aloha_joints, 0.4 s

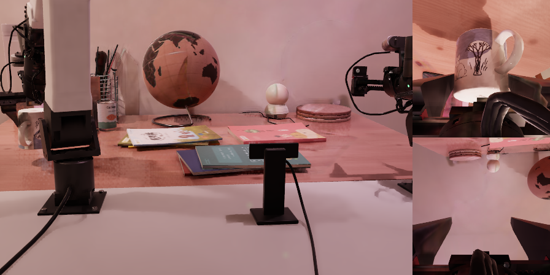R joints 1 2 1 -1 0 3, 245 -298 181, 100 1 -9, -1 100 5, 88. L joints 24 80 42 -15 0 -1, 316 445 94, 52 26 -81, -42 91 2, 74. Camera -699 153 296, 97 -8 -24, -9 -100 0
[0.412, 1.398, 0.730, -0.254, -0.007, -0.014, 0.84, 0.009, 0.041, 0.012, -0.022, 0.005, 0.049, 1.00]

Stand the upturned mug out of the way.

[0.550, 1.414, 0.705, -0.173, 0.018, -0.012, 0.62, 0.009, 0.041, 0.012, -0.022, 0.005, 0.049, 1.00]
